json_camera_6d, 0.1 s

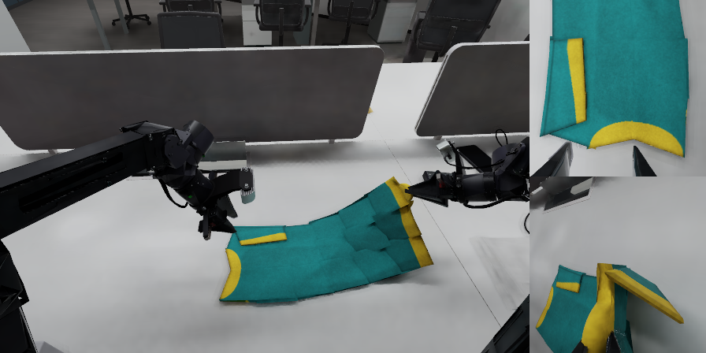R 332 34 632, -73 9 67, 66 31 68, 12. L -69 95 588, 51 62 60, 6 67 -74, 40. Camera 621, 0 -72 -69
{"right": {"position": [0.332, 0.034, 0.632], "rotation": [0.147, -0.946, 0.288, 0.664, 0.310, 0.680], "gripper": 0.012}, "left": {"position": [-0.069, 0.095, 0.588], "rotation": [0.859, -0.413, -0.303, 0.057, 0.666, -0.744], "gripper": 0.040}}

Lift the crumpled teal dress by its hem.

{"right": {"position": [0.338, 0.039, 0.638], "rotation": [0.153, -0.951, 0.270, 0.642, 0.303, 0.704], "gripper": 0.000}, "left": {"position": [-0.062, 0.093, 0.595], "rotation": [0.868, -0.393, -0.304, 0.050, 0.678, -0.733], "gripper": 0.039}}
